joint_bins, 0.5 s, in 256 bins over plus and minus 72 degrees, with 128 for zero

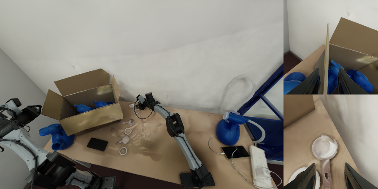R joints 24 159 138 -16 -30 -20, 596 51 50, 43 73 -53, 86 -51 -1, 45. L joints 59 92 105 -43 44 -3, 322 613 404, 92 17 -36, 31 -86 40, 30. Camera -69 9 880, 69 0 -72, -4 -100 -3

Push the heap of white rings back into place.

128 127 127 127 128 127 113 128 128 128 128 128 128 78
